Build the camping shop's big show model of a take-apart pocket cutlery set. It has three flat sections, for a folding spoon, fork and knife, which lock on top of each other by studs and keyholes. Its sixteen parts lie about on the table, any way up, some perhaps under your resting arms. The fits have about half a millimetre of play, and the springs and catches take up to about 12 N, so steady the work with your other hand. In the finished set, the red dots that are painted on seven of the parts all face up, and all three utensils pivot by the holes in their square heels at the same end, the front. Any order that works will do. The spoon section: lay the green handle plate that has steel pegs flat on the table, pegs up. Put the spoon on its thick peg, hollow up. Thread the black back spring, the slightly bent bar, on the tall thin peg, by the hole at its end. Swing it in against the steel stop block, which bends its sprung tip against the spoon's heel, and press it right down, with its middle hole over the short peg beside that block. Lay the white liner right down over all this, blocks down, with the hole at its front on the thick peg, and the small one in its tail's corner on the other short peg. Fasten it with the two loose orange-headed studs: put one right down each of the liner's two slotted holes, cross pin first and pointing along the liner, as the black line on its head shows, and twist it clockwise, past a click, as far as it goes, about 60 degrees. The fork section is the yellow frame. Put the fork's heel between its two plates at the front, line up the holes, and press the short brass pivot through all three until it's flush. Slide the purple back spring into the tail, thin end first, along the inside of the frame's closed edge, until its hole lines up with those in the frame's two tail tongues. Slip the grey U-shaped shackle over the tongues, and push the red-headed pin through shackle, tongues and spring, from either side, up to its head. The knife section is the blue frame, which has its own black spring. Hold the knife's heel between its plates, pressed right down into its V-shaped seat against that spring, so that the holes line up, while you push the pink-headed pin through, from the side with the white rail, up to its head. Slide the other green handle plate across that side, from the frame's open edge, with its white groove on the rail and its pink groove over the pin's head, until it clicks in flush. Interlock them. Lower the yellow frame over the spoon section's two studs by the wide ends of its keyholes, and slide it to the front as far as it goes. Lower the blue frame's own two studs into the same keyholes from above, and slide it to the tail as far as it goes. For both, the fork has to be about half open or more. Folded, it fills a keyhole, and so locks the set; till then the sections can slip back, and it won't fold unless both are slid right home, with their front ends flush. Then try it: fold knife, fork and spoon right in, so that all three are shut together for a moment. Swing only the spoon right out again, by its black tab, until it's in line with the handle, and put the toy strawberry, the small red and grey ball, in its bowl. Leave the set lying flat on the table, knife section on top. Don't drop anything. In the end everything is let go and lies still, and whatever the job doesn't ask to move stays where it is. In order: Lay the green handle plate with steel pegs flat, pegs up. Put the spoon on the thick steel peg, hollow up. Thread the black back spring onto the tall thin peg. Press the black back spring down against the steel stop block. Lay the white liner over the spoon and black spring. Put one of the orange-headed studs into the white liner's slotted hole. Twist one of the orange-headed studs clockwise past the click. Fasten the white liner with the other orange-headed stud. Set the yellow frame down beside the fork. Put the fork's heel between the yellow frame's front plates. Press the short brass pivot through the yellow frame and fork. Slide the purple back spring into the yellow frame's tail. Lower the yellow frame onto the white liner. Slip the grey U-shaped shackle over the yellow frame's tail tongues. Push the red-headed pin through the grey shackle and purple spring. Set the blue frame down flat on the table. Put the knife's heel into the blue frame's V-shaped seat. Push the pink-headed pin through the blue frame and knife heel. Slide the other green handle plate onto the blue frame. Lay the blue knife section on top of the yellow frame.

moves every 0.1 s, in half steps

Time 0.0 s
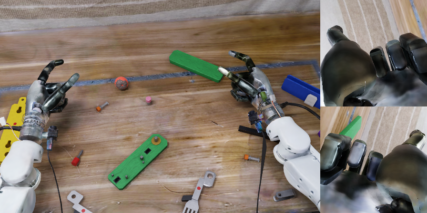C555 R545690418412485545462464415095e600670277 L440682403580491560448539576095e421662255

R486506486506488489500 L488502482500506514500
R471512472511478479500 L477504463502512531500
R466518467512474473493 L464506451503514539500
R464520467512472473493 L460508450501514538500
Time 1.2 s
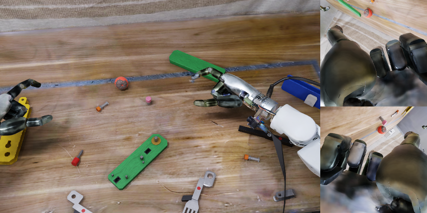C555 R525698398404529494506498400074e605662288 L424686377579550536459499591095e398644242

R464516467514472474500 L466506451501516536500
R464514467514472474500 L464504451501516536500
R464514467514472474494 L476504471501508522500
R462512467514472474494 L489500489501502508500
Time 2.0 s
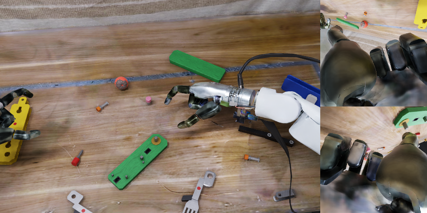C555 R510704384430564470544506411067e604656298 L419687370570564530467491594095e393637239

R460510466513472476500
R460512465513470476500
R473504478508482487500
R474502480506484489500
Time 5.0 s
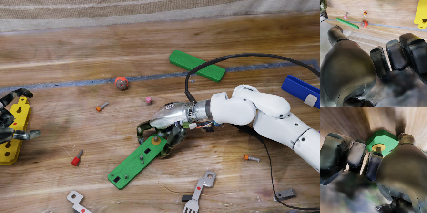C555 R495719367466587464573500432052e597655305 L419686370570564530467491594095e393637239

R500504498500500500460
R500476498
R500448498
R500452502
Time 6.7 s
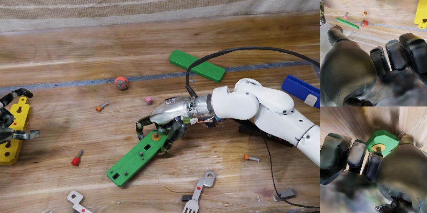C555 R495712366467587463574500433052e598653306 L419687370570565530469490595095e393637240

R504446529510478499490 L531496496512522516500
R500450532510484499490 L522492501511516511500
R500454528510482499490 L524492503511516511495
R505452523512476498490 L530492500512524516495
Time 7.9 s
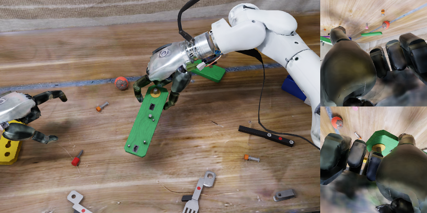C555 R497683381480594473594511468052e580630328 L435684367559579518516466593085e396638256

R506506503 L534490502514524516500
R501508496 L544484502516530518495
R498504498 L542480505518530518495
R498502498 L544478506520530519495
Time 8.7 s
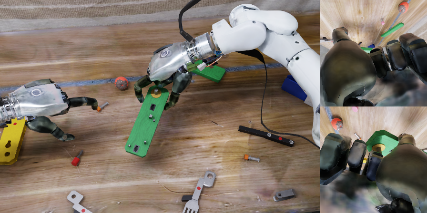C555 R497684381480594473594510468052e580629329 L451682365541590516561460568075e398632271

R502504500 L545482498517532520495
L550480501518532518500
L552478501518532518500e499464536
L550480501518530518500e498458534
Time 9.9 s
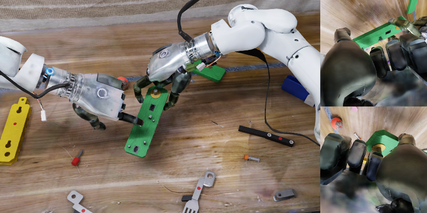C555 R497684381481594472594510468052e581628329 L474677362515594529598482507066e402617289

R504502501 L551484495517532520500e517450539
L551484493515532520500e517442541
L545488494517532522500
L543490498517530520500
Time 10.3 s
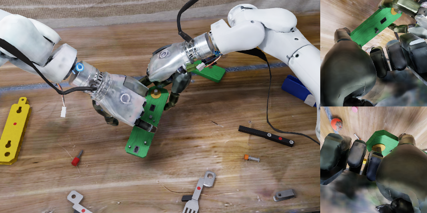C555 R497684381481594473594509469052e581627329 L484675361508592539599499483066e406608297

L543488494514528516500
L533490494510520513500e519452527
L522500501505512509500e512456518
L505510509505506507500
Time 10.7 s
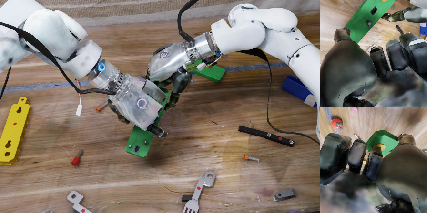C555 R497684381481594473594509468052e581627329 L490674361506590543596507471066e410602301

L501514510503504504500
L505512507
L509512507502504502500e511478511
Re501488504 L507512509e511476511
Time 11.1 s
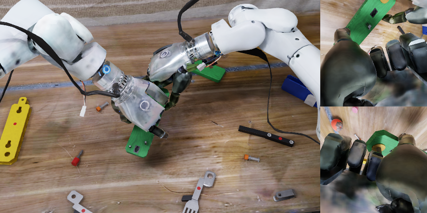C555 R497684381481594472594510468052e581627329 L491677362506589544595509469066e411601302

Re503488504 L501508506
L499502504
hold
hold
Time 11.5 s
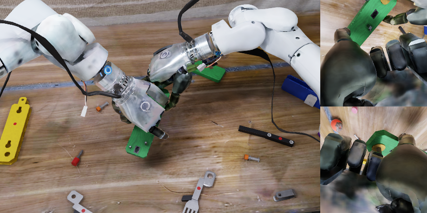C555 R497684381481594472594509468052e582626329 L490678362505589545595510469066e412599303

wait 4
L499516508500502502500
L498528512
L499526508
L499522506
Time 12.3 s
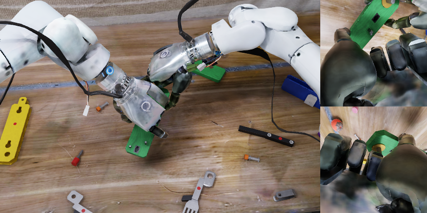C555 R497684381481594473594509468052e582626329 L490681364505589545594510468066e413600304

L499522506500502500500
L497524506
L500522502e505496505
L500518502e505494505
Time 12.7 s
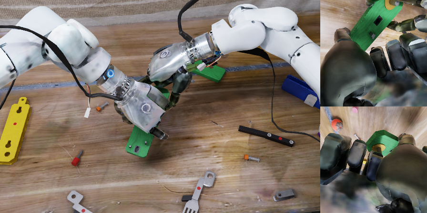C555 R497684381481594473594509468052e582626329 L491685366506589545594510468066e415601305

L497514506
L497512508
L499512506
L500508502500500502460
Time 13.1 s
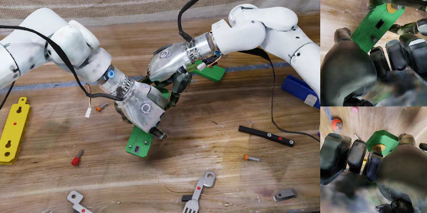C555 R497684381481594473594509468052e582626329 L490686367506589545594510468066e416600306

L500506498500500502460
L498504498500500500460
L498504498500500500460
L498504498500500500460
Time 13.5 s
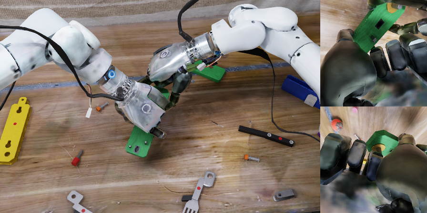C555 R497684381481594473594509468052e582626330 L491687367506589545594510468052e416600306

L498504498
L498504498
L498504498
L498504500
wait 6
R500498500500500500516
R500498500500500500516
R500498500500500500515
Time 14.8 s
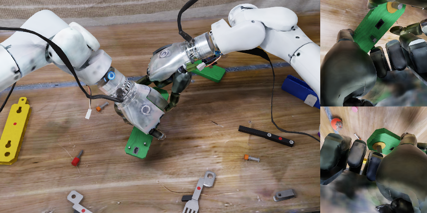C555 R497684381481594472594510468060e582626330 L490688367505589545594511468051e416601306

L502496500
R504504501 L504492503
R504504501 L504492503
R504504501 L504492503
R505482507 L504492503
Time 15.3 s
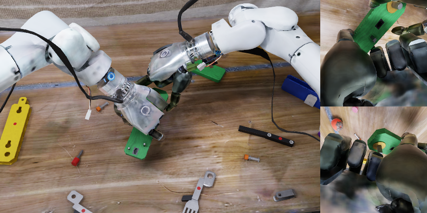C555 R497683381481594472594509468062e582625330 L490688367505589545594511468051e416601306

R508460513 L504494503
R510444519 L504494501
R512446518 L502496500
R507470509
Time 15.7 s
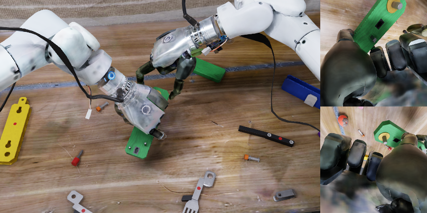C555 R499673384481594473594510468062e581621331 L490687367505589545594510468051e416601306

R503492504
R502506500
R500504500
hold
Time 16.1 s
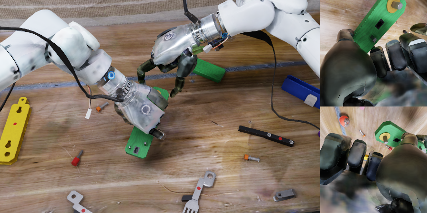C555 R500673384481594473594510468062e581620331 L490687367505589545594510468051e416601306

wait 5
R530506502504510499500 L502504502500488500490
R558510504508520497500 L503508504500478498490
R566512501508520497500 L502512500499476496490
R550506490508518499500 L500516498497476496490
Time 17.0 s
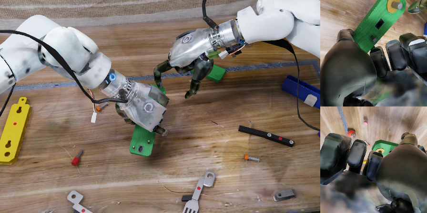C555 R510676386481596479590509457062e598622324 L491688368500589546598509481051e413604304

R557506495510522497500 L500516500497474496490
R561510500509520495500 L502514500496476497490
R553506497508518497500 L502514500498476498490
R559508500510522499500 L504514501499474496490
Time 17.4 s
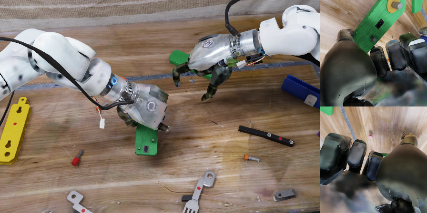C555 R523678387481597489582510444062e613623313 L491689369494590544600507499051e411608301

R564510502510522497500 L502516498499476496490
R557510495508520497500 L500516498497474496490
R561508498508522497500 L502516498497472496490
R560510502508520497500 L502514500498476498490
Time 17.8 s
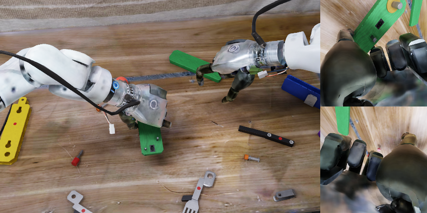C555 R536680388482598498572512432062e624619301 L491691371488590542598504518051e408612297

R557510499508520497500 L502516498498476498490
R563512500511522495500 L504514499497474496490
R563512500509522495500e529482445 L503516496497476496490
R557512497508520497500e525482449 L503516496499476496490
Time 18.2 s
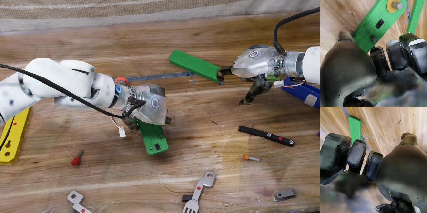C555 R548683388485599507561515422062e630615291 L491693372484591539594502535051e406616294

R563510500510522497500 L504516499499474496490
R564508504509522495500 L504514497496476497490
R559512500507522495500 L505516495496476497490
R564510502510524497500 L506514497497474496490
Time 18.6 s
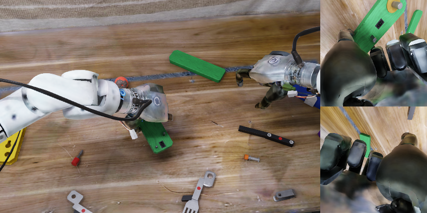C555 R559685389488598513551517415062e633613282 L491695373479591535587501549051e405619291

R564504506510522497500 L505516495497476496490
R542498504508514497500e507526463 L504516497497472496490
R516494504504506499500e503536480 L506518499497466496490
R497490504 L508520497497464494490
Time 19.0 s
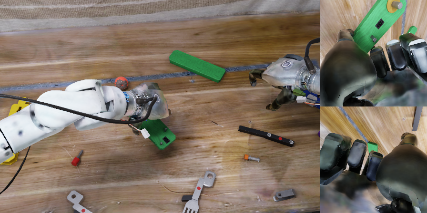C555 R568687389492598518542520411062e634619275 L491697375474592528572499569051e405624289

R498492502 L513520494497464494490
R498494502e497538494 L513520494495464493490
Re495552491 L515520496497464494490
R498496502 L514520498497464494490
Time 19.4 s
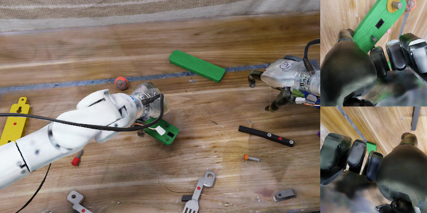C555 R567687389491598518542520412062e634625274 L491700376471594520551498586051e408631287

R501488506 L517520494497466494490
R501492504e493538495 L517520496497464494490
R500496502e489550494 L517520496495464493490
R499494504 L517520496495464491490
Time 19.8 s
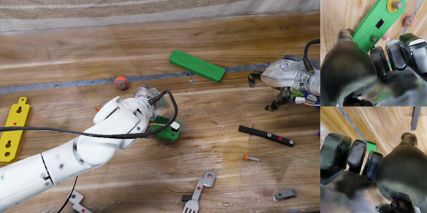C555 R567687389491598518542520412062e633631273 L492702377470595511527497596051e415639288

R503490506 L512520500497464494490e550544501
R503494504 L512520498497464494490
Re492528497 L517522496495464493490
Re490532497 L514526498495468493490
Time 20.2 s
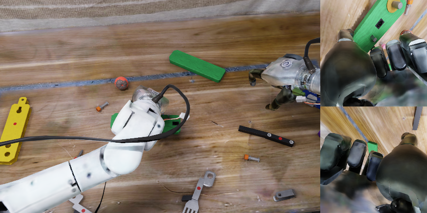C555 R567687389492598518542520412062e632634273 L492705378472596502501498600051e424645288

R500494502 L514528498497472496490
R501490504 L511532493496482497490
R502496502 L511534491496494497490
L505530493
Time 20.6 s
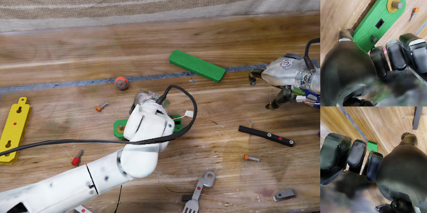C555 R567686389492598519542520412062e631636272 L493709378474597499490499599051e430648289

L503526494498498500490e506500503
R500496502e496512499 L505522495e507498505
R500496502e494514499 L504518497500498502490
R500496502 L504516499
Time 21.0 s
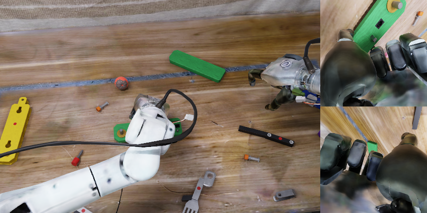C555 R567686389491598519542520412062e631637272 L493713378474597498488499599051e431648289

R502496502 L504516499
R502496502 L504512497
L505508495
L505506493
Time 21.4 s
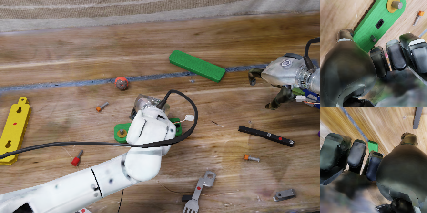C555 R567686390491598519542521412062e631637272 L493714378474597498488499599051e432649289

L505506495
L505506495
L505506495
L503506494
L503506494
L503506494
L503504494
L503504496
L502502498
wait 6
L502508498
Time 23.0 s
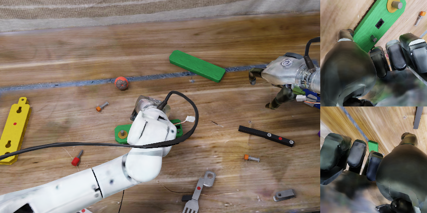C555 R567686390491598519542521412062e631637272 L494715378474597498488499599051e432649289

L502514498500498498490
L503518496
L503518496
L500508500500500500517
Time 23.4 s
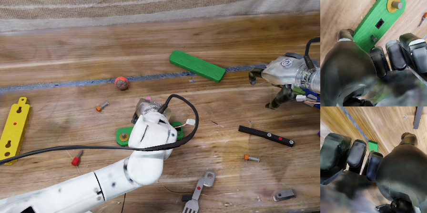C555 R567686390491598519542521412062e631637272 L494718378475597497488499599051e433650288

L500504500500500500517
L500500500500500500516
hold
hold
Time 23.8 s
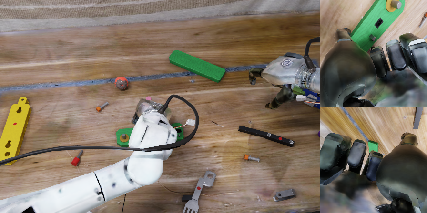C555 R567686390491598519542521412062e631637272 L495718378475597498488499599063e433650288

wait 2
L508466501
L516432502
L517438510
L509470509
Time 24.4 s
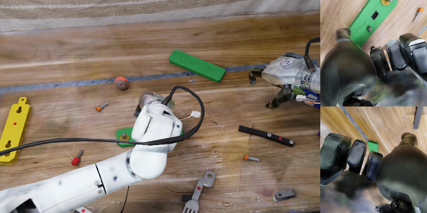C555 R567686390491598519542521412062e631637272 L497710378475597497488500599063e433648291

hold
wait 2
L466472498500504498500
L432444493500508498500
L405424500503508496494
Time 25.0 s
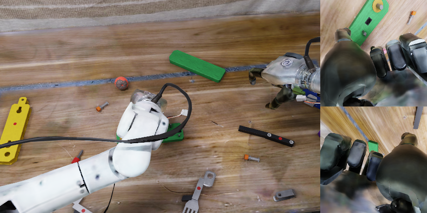C555 R567686390491598519542521412062e631637272 L490704376476597497492501600063e424644288

L403420501503510496494
L403422499503510496493
L404422497503510496500
L400424491503512496494e404428445
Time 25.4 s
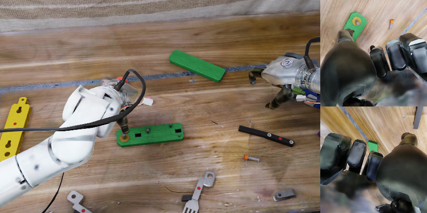C555 R567686390491598519542521412062e631637272 L474691373480598498501502600053e406634281

L397428484503514496500e406420433
L404440479503514496492
L415452475504512497494
L431468471503512496500
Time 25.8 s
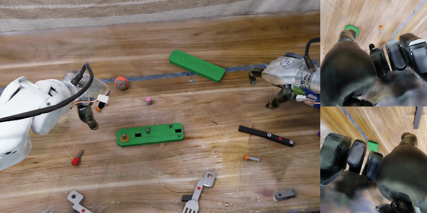C555 R567686390491598519542521412062e631637272 L459681368485599500512501599043e391621268

L441484458501514496492
L444492450501516496491
L443500442499516496500
L448506437499518496495
